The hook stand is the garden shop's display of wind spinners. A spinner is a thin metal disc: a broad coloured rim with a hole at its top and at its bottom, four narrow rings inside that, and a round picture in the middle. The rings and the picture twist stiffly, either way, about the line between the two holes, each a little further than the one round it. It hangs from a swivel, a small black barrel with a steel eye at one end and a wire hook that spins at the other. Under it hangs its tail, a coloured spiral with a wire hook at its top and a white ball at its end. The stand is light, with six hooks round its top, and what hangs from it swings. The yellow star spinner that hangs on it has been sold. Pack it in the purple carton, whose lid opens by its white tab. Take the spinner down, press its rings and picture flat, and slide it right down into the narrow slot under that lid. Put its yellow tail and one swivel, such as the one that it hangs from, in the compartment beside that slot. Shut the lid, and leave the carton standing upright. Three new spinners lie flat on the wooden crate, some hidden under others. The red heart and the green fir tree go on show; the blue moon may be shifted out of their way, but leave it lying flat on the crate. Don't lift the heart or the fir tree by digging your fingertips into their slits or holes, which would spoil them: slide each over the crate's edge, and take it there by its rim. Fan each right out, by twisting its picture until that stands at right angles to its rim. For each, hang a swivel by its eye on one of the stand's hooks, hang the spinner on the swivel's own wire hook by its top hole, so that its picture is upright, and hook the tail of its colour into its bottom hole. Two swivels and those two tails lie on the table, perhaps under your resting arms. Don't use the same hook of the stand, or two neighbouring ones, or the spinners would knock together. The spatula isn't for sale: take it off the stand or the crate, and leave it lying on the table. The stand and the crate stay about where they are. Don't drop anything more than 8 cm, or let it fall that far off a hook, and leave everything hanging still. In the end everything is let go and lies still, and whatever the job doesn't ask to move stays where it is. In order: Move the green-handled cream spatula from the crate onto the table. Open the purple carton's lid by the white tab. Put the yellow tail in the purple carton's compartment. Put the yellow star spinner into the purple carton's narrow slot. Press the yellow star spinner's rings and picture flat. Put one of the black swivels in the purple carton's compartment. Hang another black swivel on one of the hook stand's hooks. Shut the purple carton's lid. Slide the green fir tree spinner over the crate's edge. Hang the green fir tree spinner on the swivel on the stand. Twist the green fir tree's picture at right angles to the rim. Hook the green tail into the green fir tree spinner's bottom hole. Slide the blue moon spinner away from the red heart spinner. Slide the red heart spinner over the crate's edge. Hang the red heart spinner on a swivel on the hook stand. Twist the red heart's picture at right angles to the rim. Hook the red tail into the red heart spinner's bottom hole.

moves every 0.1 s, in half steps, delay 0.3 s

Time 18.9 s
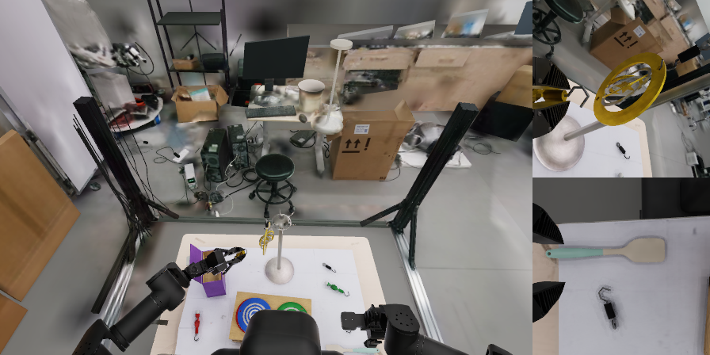C545 R591789327500600500504500600040e637698267 L474760399575541552535542416011e383726294

L466496498508536536490
L468498500508536536490
L468506500508536536490
L470508500508536536490
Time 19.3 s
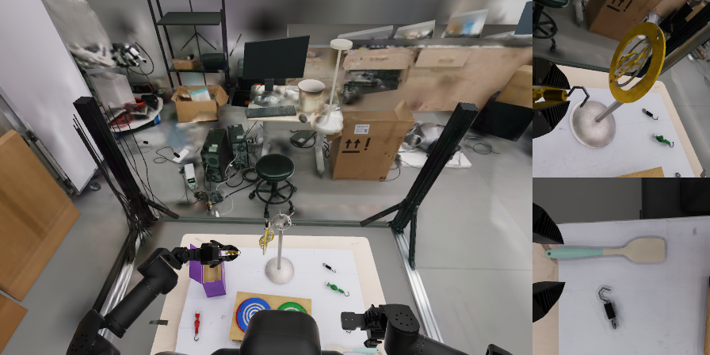C545 R591789327500600500504500600040e637698267 L467758397573559533498551414011e383721300

L468514500506536536490
L468516498506536536490
L468520498508536536490
L470520498508536536490
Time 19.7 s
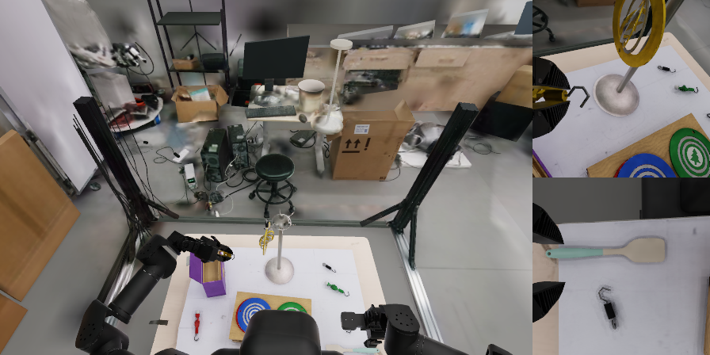C545 R591789327500600500504500600040e637698267 L461760395562577518460549423011e387720308

L468520498506536536490e531500540
L468520498506536536490e529496538
L470520498506536536490
L468520496506538536490
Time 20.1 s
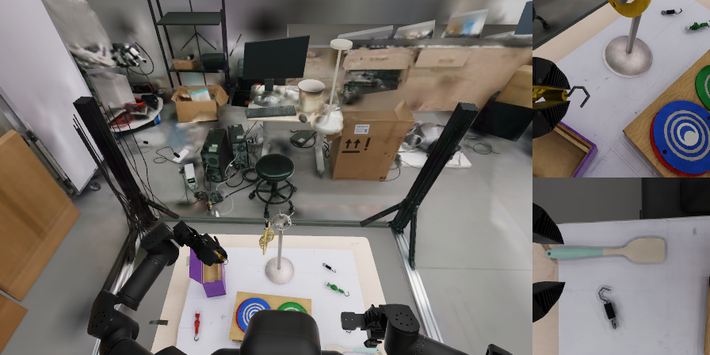C545 R591789327500600500504500600040e637698267 L454765394542590507429538441011e392719316

L470520496506538536490
L468522496507536538490
L478516497506528528490e507472520
L484512499503522520490e501468514
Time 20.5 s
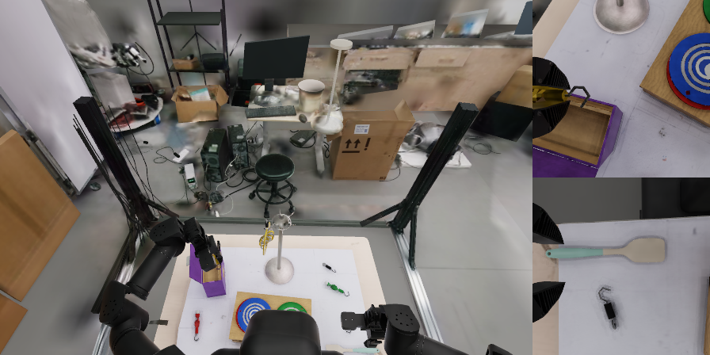C545 R591789327500600500504500600040e637698267 L447770392518598503408518465011e397718323

L482504501503510514490
L494500502
hold
hold
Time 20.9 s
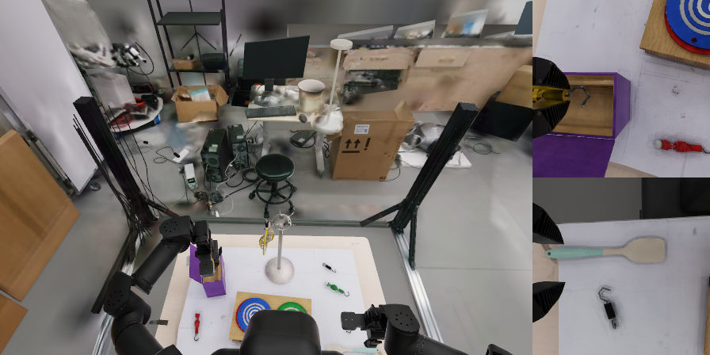C545 R591789327500600500504500600040e637698267 L442773392500600505401501483011e399714326

hold
R490494507501496508500 L494512498
R479488515501492518500 L490524497
R470478528504490528500 L486542493
R460470537506488534500 L482552493
